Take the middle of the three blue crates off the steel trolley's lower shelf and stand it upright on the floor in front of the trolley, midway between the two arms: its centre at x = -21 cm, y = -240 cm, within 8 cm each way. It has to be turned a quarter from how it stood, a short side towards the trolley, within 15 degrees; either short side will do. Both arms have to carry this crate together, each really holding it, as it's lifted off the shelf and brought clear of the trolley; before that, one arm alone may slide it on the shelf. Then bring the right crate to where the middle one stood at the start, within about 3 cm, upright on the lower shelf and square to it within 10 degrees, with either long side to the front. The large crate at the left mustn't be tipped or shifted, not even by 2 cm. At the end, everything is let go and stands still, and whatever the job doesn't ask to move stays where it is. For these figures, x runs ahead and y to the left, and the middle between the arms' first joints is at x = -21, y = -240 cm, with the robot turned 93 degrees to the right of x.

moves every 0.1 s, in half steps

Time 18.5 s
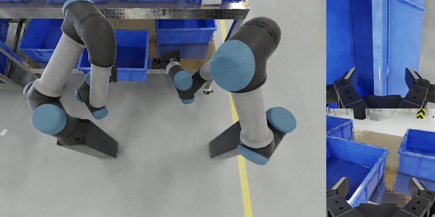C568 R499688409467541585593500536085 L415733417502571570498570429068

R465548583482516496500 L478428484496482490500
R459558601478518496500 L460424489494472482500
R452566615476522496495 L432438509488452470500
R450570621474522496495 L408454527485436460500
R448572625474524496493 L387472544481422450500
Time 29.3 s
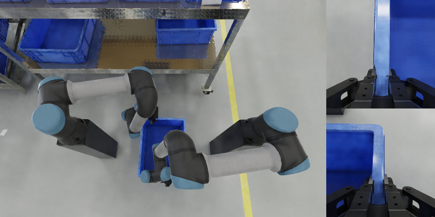C568 R521835250564577498498500400010 L486837365534594501499501400010

R508520500500500500508 L496518490498502500508
R508514500500500500540 L496512490498502500540
R508512500500500498540 L496508490498502500540
R508510500500500498540 L496506490498502500540
R508510500500500498540 L494506492498502502540
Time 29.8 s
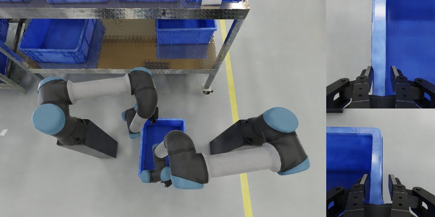C568 R521837250564577498498500400037 L487838364535594500498501400034

R510508500500500498532 L494506494498500502535
R508506500500500498518 L494506496498500502520
R506504500500500498508 L494504498500500502511
L496504500500500502505
hold
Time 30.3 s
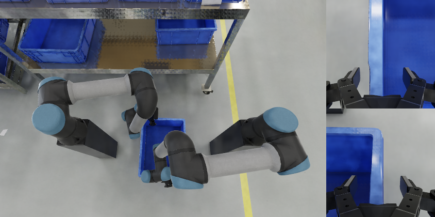C568 R522838250565576498498500400062 L486839363534594499498500400061

hold
hold
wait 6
R498486498 L502486500
R498476498 L500476500
R496446498 L498448504
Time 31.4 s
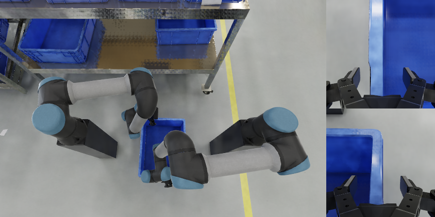C568 R522837250565576498498500400062 L486839363533594499498500400061

R496420500 L496422506502500500500
R490390500 L496386522510498502500
R486366500 L497356536516496504500
R476350498 L501328562526494510500
R468340498 L505310580534492514500
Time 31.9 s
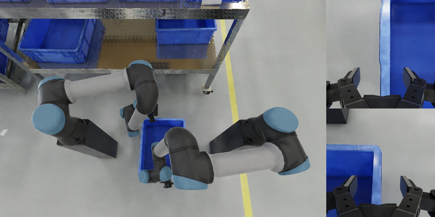C568 R520821250565576498498499400062 L485822368532595505499506400061

R466346500 L507298598542490517500
R466354500 L506290608546490519500
R472382502 L506286614550490521500
R476406502 L506284616550490521500
R484438502 L508284618552490523506
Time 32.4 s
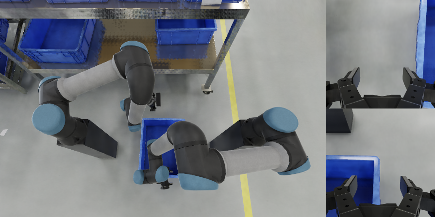C568 R516801249564576498498499400062 L487791384521593529503529404061

R490462502 L508282618552490523506
R496478502 L512288622550490523507
R498488504 L516292626548490521507
R500494504 L528310638544490519500
L540326649538492517500
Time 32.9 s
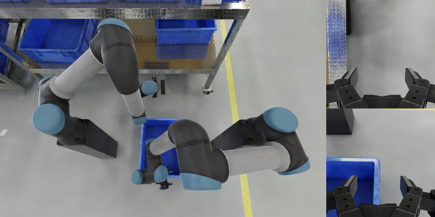C568 R515797250565576498498499400062 L489761403509585553503553415068

L558350667532492514500
L571370681528494512500
L583384691524494510500
L589392699520496508500
L591398701518496506500
